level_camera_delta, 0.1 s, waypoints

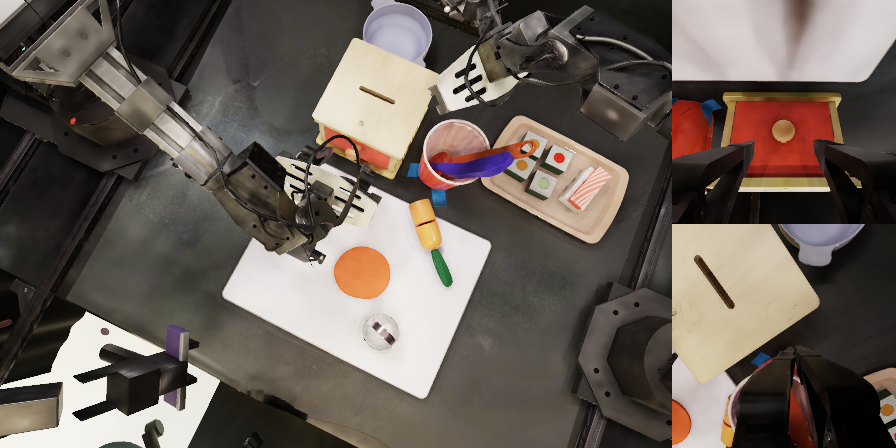R 162 553 301, -26 92 29, 85 8 52, 0. L 17 625 221, 29 74 61, -90 0 44, 50. Camera 707, 0 98 19, 100 0 0

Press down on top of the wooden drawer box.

R456493512513484502501 L500499500500499499501
